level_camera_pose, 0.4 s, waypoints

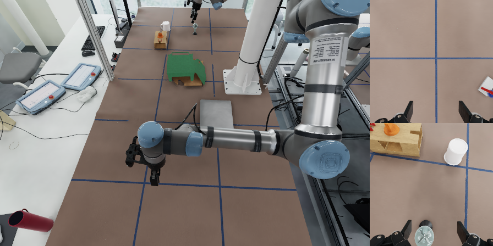R 58 892 1798, -30 95 2, -7 -5 100, 88. L -117 780 301, -4 100 2, 6 -1 100, 88. Camera 1013, 0 82 58, 100 1 0
R514723700470595502493495600088 L471695325496600502506499600088

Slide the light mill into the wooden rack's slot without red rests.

R528721695465594500500500600088
